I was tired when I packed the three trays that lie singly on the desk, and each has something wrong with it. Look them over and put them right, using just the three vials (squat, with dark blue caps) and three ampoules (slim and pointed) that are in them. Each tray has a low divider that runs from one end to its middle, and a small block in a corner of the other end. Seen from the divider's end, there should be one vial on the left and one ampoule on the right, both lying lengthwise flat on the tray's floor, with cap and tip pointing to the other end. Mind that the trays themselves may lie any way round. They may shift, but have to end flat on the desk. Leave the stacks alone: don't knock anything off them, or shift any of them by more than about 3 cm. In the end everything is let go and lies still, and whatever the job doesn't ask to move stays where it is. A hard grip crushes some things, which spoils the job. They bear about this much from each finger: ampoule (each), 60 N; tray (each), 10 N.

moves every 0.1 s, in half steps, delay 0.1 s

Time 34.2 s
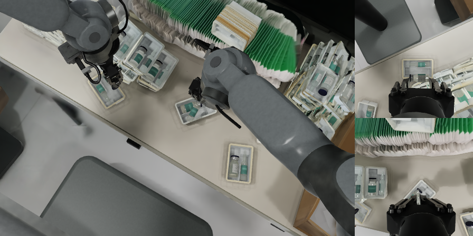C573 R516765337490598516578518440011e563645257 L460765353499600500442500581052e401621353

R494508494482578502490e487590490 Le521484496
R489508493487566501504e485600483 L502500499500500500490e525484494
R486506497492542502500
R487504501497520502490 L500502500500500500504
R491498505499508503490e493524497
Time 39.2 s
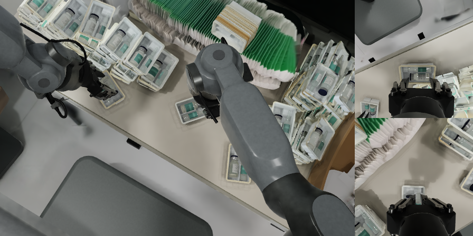C573 R518772336498600508538508408015e556675249 L458770352529593521442500581059e387627353

R505420492 L498424497
R512418485 L490428487
R519446455503500501525 L479454470e458476488
R526470435503502501525 L473478460e463494493
R527490422500502500518 L473496453
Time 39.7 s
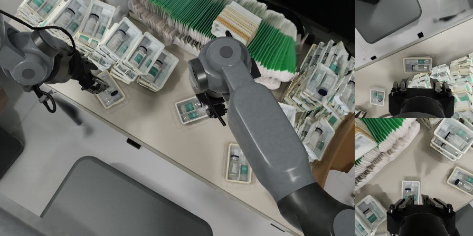C573 R520757328497600509538510408035e561671242 L455756348529593522442499581059e379618351

R524498424497502499505 L475500459
R516500450 L482502474
R510500470e515484474 L488502484
R506498487e509486488 L496502493
R507496496 L496502498
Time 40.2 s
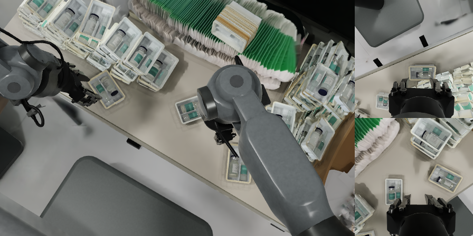C573 R523758317497600508537508407039e566669232 L452756343529593521442500581059e377619350

R506496501
hold
hold
hold
hold
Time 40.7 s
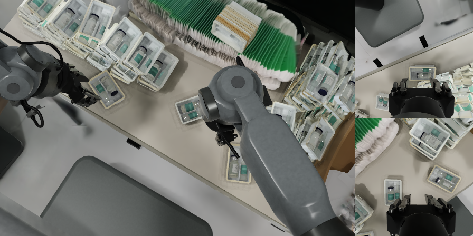C573 R523757317497600508537508407039e566668232 L451756342529593521442500581059e377619350

hold
hold
hold
hold
hold
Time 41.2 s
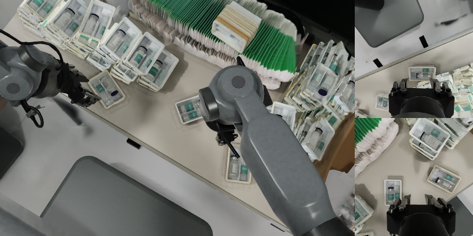C573 R523757317497600508537508407039e566668232 L451756342529593521442500581059e376619350

hold
hold
hold
hold
hold
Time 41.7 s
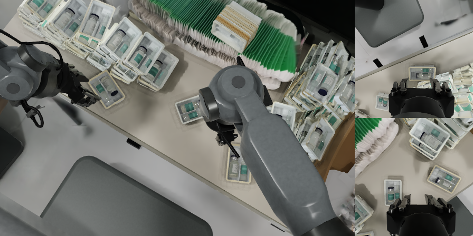C573 R523757317497600508537508407039e566668232 L451756342529593521442500581059e376619350

done
